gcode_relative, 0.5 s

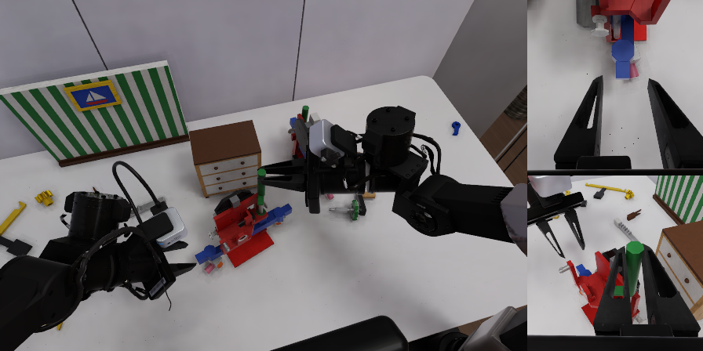R 321 -47 220, 33 93 -17, 94 -34 1, 12. L 273 104 97, 19 -62 -76, -96 -30 0, 34. Camera 58 25 663, 51 -13 -85, -26 -97 0

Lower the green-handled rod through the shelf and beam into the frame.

T1 G91 G1 X-0.1 Y0.7 Z-12.5 A0.0 B0.0 C0.0 S0.0
T2 G91 G1 X0.0 Y0.0 Z0.0 A0.0 B0.0 C0.0 S35.2
